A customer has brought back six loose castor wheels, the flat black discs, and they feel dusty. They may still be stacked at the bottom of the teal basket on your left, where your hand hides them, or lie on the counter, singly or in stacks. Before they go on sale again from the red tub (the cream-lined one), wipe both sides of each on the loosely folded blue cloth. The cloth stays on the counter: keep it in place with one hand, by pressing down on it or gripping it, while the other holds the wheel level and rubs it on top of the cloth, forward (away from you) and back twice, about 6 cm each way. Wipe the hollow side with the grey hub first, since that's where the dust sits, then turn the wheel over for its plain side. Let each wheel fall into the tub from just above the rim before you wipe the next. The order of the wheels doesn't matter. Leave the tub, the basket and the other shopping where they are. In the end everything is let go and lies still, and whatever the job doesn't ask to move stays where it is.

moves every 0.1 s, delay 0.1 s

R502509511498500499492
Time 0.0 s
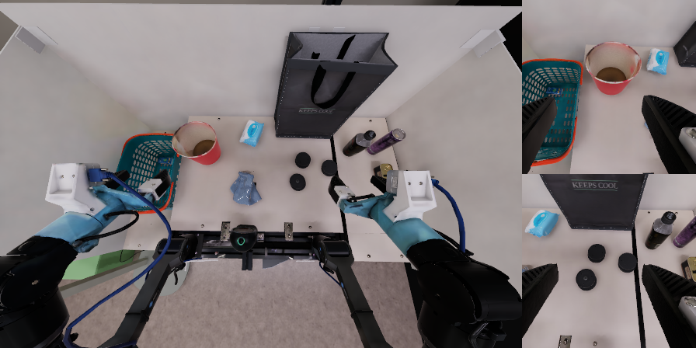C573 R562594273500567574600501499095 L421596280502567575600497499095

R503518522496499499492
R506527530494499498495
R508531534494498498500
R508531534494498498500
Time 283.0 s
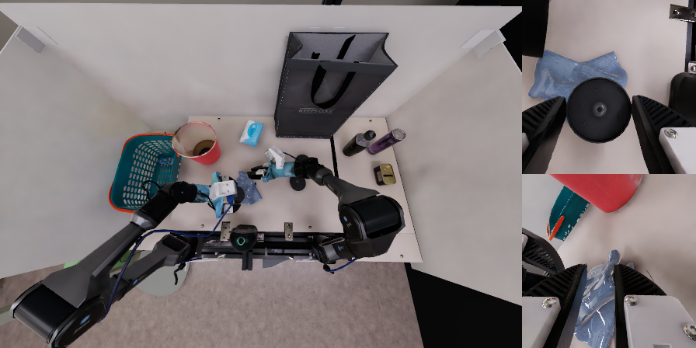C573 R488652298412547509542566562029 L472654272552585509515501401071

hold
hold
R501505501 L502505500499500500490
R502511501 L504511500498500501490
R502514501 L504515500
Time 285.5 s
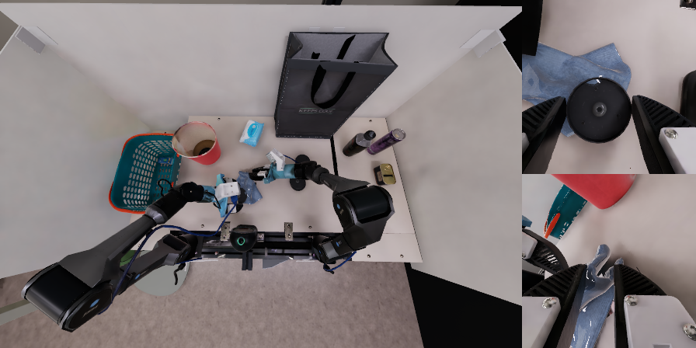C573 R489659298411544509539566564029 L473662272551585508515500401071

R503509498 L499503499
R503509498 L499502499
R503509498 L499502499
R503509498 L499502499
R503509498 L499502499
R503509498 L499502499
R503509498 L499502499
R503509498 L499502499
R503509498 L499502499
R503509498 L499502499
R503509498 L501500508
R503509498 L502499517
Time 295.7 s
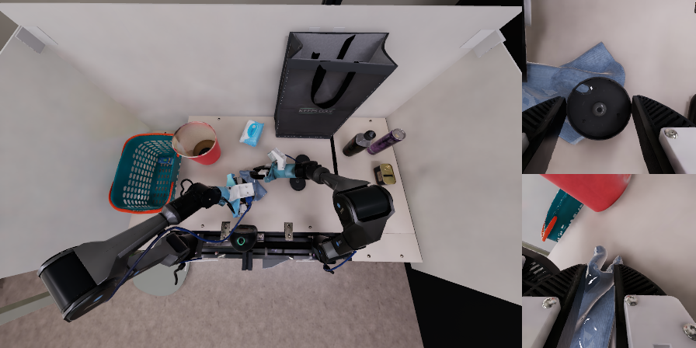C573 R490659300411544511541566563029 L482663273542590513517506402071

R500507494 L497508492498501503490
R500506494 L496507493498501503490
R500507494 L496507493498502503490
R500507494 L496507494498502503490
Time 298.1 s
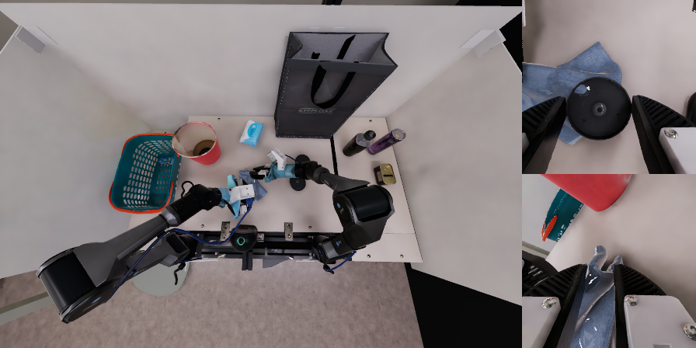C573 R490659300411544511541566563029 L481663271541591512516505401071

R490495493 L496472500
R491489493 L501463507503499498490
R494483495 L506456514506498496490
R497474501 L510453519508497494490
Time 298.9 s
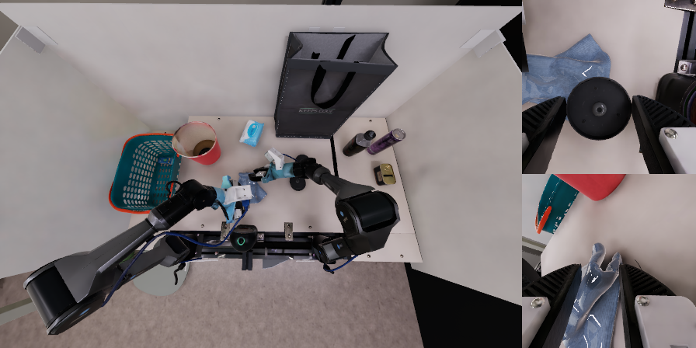C573 R490658298416554507546564562061 L476652268534594505517499401071

R513465518509499501525 L493456551508481493490
R510468515508499502512 L495462544508484493490
R511471514508499501500 L492465544507484494490
R513473514508499501500 L489464546506482494490
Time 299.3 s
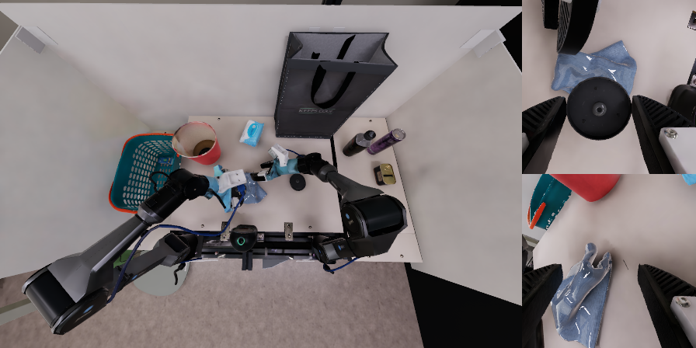C573 R496656301419558508548558566085 L473646278534593511533499405071

R513473515508499501500 L489464546506482494490
R515474516509499500500 L486462546507481494490
R517475516509499499500 L484460546507481494490
R516475515509499499500 L483461545507482495490
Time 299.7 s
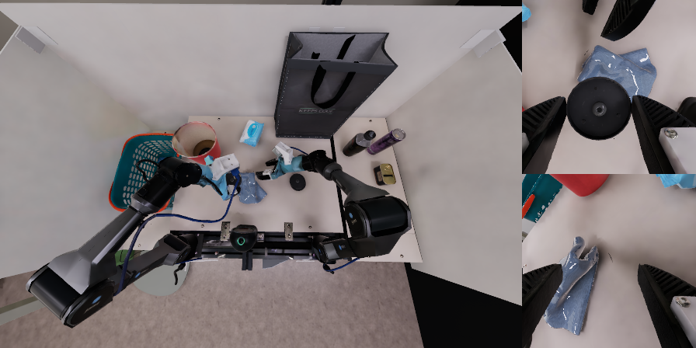C573 R502657304423563510551551569085 L468641288533593516550497413071

R517476516509499498500 L480460545507481495490
R518476516510499497500 L478459544507480496490
R518476516509500497500 L477460542507481496490
R520477516509500497500 L474462542508481497490
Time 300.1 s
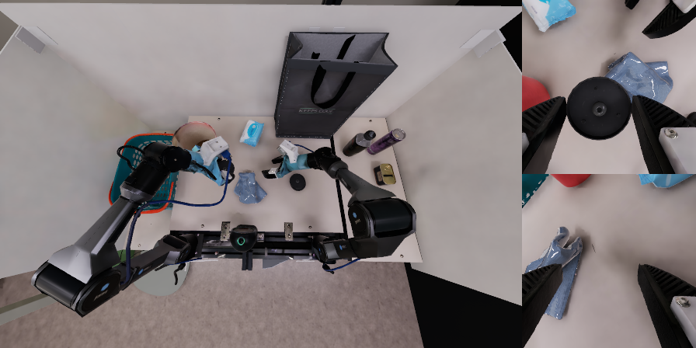C573 R510659307428569513553542573085 L461634298529593520566496425071

R520477516509500497500 L471464543508481497490
R520477516508500497500 L470465542509481498490
R520476516508500497500 L468467542510481498490
R520476515508500497500 L467469542511482498490
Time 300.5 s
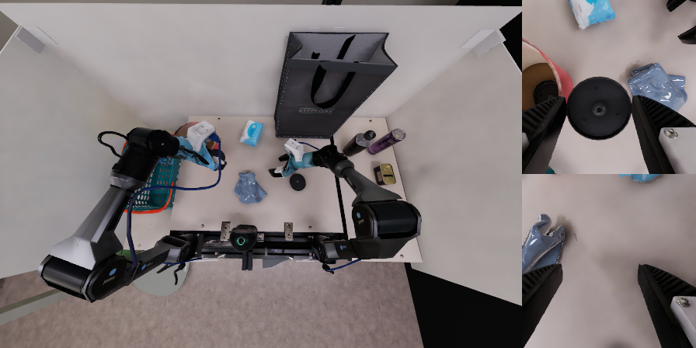C573 R518660309435574515556534576085 L452630307524594525579497438071

R521476515508500496500 L465470543512482499490
R513475512507501499500 L475472534511487499490
R515475513507501498500 L473472534512487499490
R518475513507501497500 L469472536514486499490
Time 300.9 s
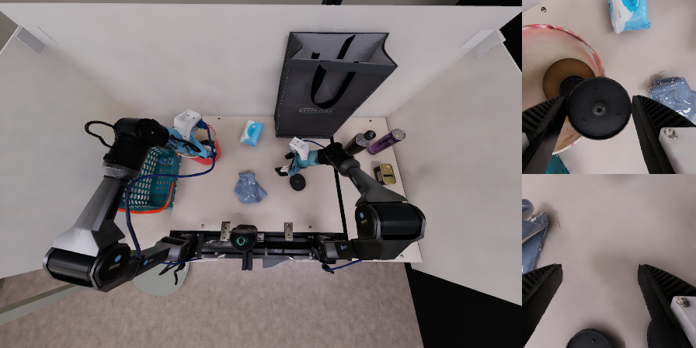C573 R525660311440578518557526578085 L443629314519594530587499450071

R520475514508501497500 L468472537514486499490
R526475515508501495500 L466471538516486500490
R530476516508501494500 L466471538516486501490
R533475516509501492500 L475478532515490501490
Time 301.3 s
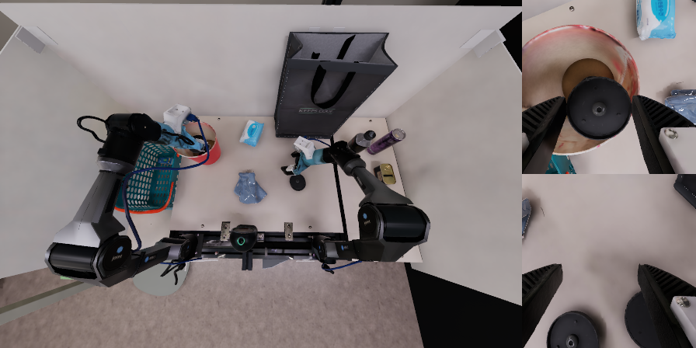C573 R534660314448583521559517579085 L434630321513593535593501462071

R533475515508502492500 L485485525514493500490
R530474513508502493500 L492486520513497500490
R527473512507502494500 L495484517512498499490
R517474510506502497500 L496478517512498499490
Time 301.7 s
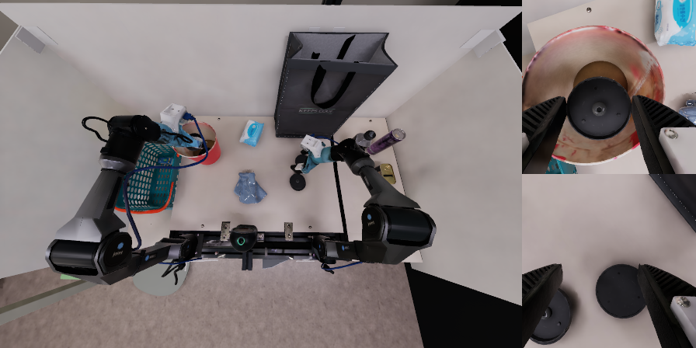C573 R545660316458587524559506580085 L431633323510592537594503466071

R513474509505502498500 L496475517512498499524
R512474509505502499500 L497473516512498499524
R508474508505502500500 L497473516512498499517
R503474507504502501500 L497473515511499499500
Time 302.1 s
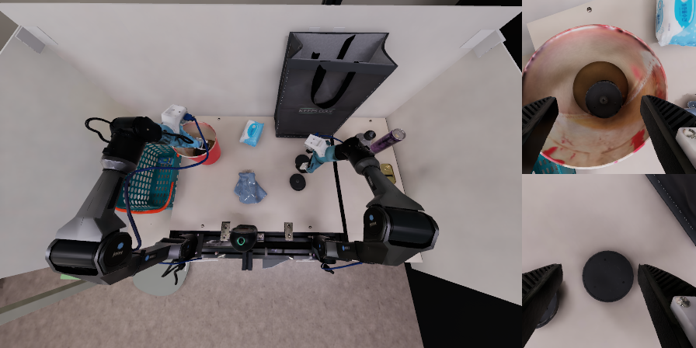C573 R550659317463589526559502581085 L431634323510592537594503466093

R499475506504502503500 L497473515511498499500
R497475506504502503500 L497472513510499500500
R496476505504502504500 L498474509507499500500
R496476506504502504500 L499480505504499500500
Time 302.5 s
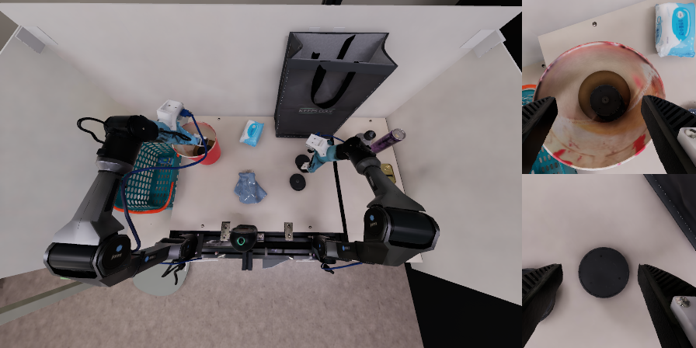C573 R550658317464589527559500581085 L431627327510589545594505468093

R497480505503502503500 L499486502
R497487502501501503500 L498489499
R497494499 L498489498
R498498499 L498490499
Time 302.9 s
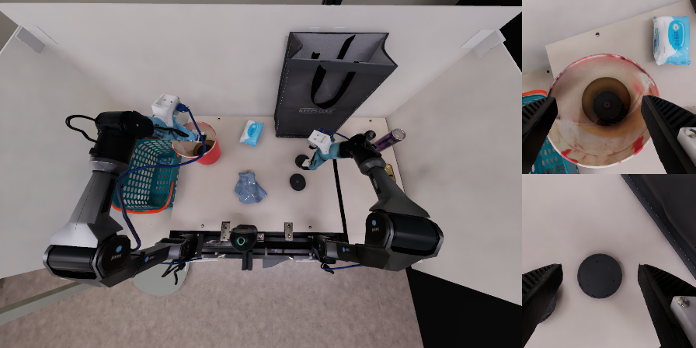C573 R550653319462587530561499580085 L431624328511588547595506468093

L498493499
L498496499
L498499499
L498499499
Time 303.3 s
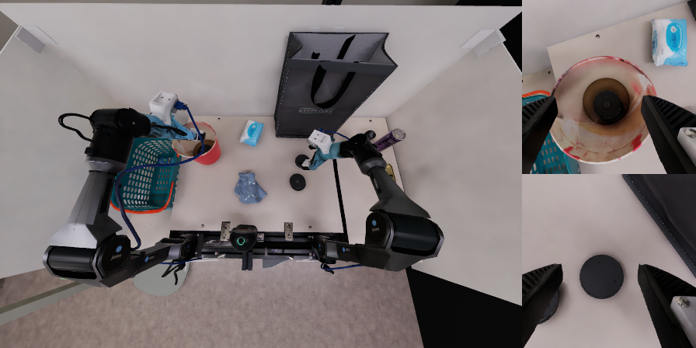C573 R550653319461587530560500580085 L431622328511588547595506468093

hold
hold
hold
hold
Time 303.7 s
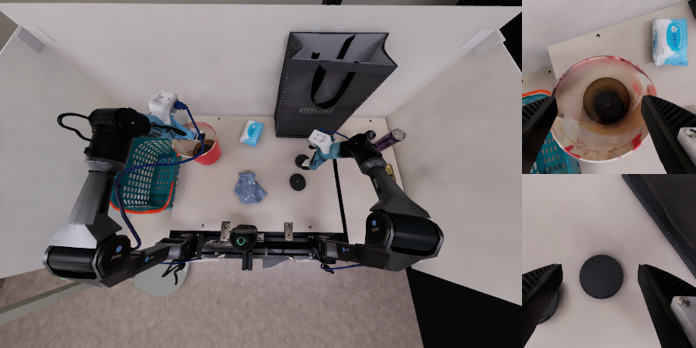C573 R550653319461587530560500580085 L431622328510588547595506468093

hold
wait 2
R501507499500508500500 L509504499499500497500
R502513498500515500500 L518507497498501495500
R502521498500518500500 L531509493498501492500
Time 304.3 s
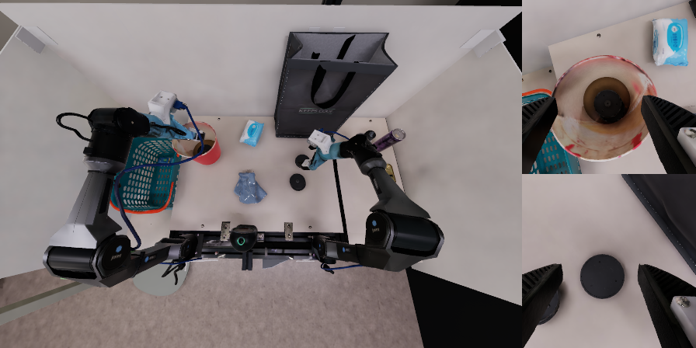C573 R550655318463587531566501576085 L431622328510588547595505469093

R502525499500517500500 L542511490497501489500
R500525500501511499500 L549508487497501487500
R500523501501506499500 L550502486498501487500
R500519501 L539499488499500489500
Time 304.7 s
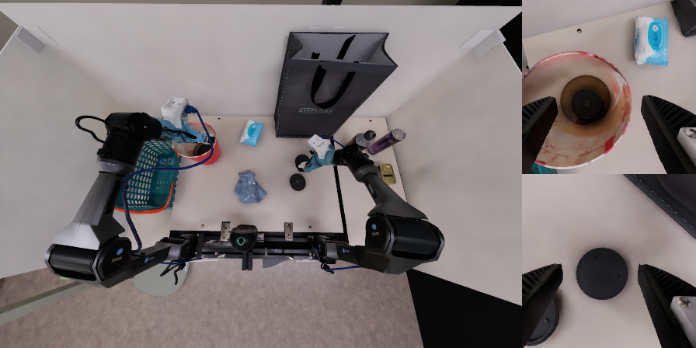C573 R551661317468587537576501564085 L444625324520588542595493469093

R499518500 L538497486498500489500
R499518499 L539496483497500489500
R499515498 L535496485498500491500
R499514498 L537497481497500490500
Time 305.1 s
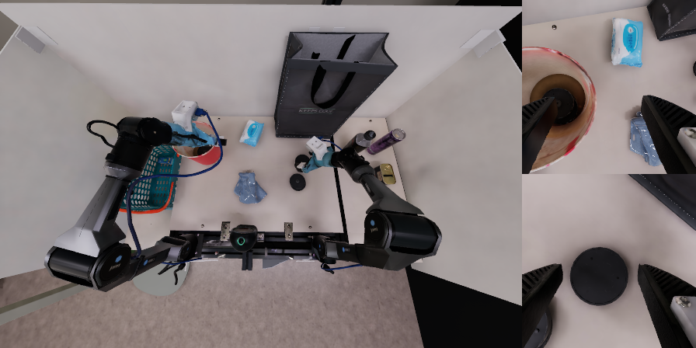C573 R551665318468587538577501564085 L455624319528587540594483470093

R499512498 L538498478496499490500
R499511498 L530498482497499492500
R499509497 L527503482496498492500
R499508497 L526509480494498492500
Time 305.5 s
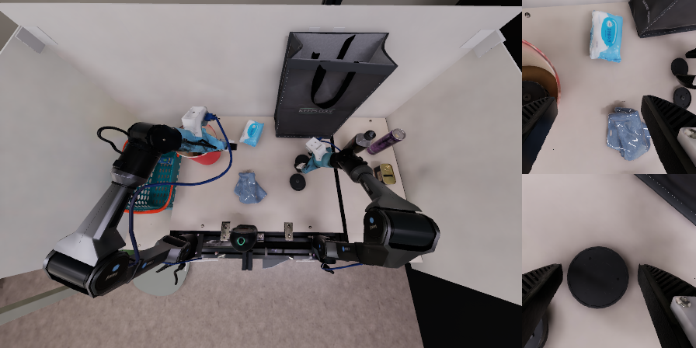C573 R551666318468587538577500564085 L464624313534587536593475472093

R499507497 L525517478492497492500
R499507497 L523521477491497493500
R499507497 L518525478490496495500
R499506497 L514526480490496497500
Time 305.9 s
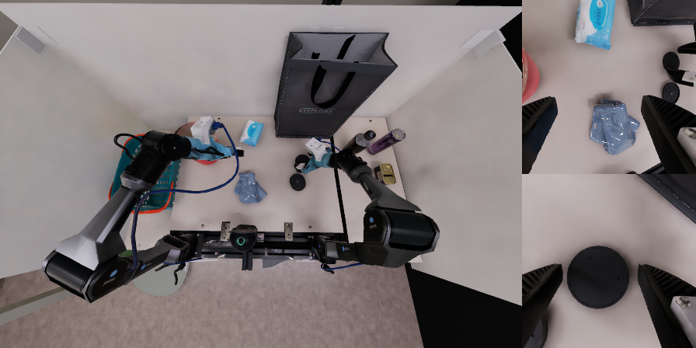C573 R551667318469587537577500564085 L470631306537588528592468479093

R499504498499500500470 L512527481490496498500
R500501500500500500470 L510529483489496499500
R500500500500500500482 L510531483488496500500
R500500500500500500483 L511532483488496501500
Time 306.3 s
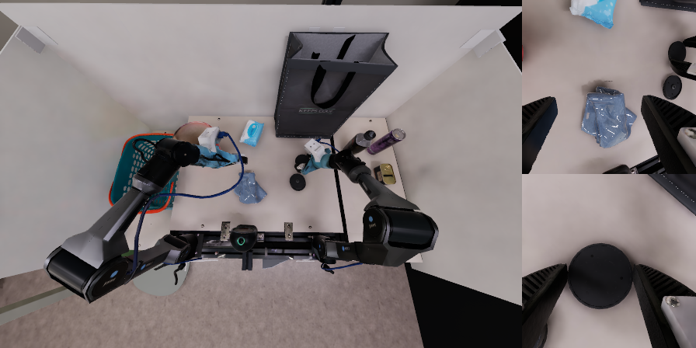C573 R551668317469588537577500564074 L472639300536591520593466488093

R500495500500500500483 L512533484489496501500
R500490500 L513533484490497502500
R500478500 L513533487492497502500
R500466501 L514534489494498502500
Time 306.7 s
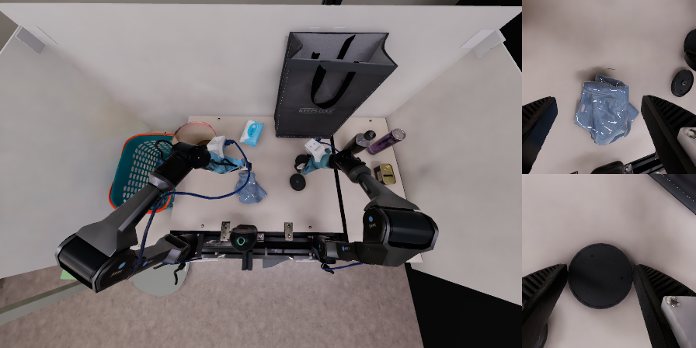C573 R551667317469588536577501564074 L475648295533594511594467496093

R500454502 L513535495496499501500
R500448502 L513535499
R500457501 L510527501
R489465494501498499490 L511524500
